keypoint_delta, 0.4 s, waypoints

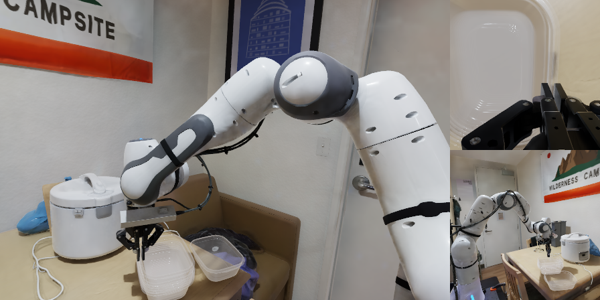R -219 437 632, 0 100 1, -90 0 -44, 9. Camera 548, 1 17 99, 100 -7 0

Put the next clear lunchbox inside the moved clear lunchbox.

R526430513492500495509500502
